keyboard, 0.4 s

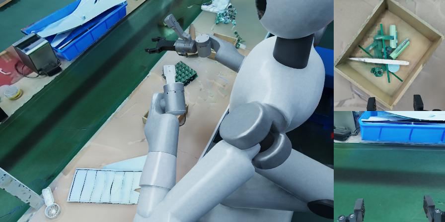R -72 773 944, -89 26 37, 38 -1 92, 70. L 10 782 557, -6 89 46, 99 0 11, 45. Camera 933, 0 81 59, 100 0 0

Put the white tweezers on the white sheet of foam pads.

L> a8 f16 w13 k6 e22 j5 x27
